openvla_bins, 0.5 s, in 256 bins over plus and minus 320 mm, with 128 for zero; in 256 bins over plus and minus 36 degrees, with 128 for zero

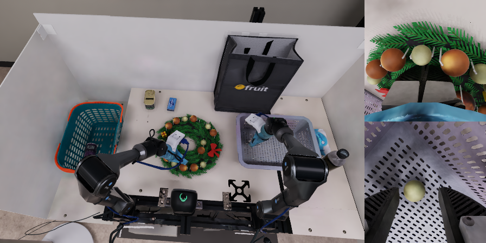R 370 78 1045, 4 27 96, 75 -64 15, 48. L -16 167 994, 35 31 88, -78 -42 46, 0. Camera 974, 1 -51 -86

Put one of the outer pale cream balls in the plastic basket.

118 107 100 126 114 118 150 128 128 128 128 128 128 0
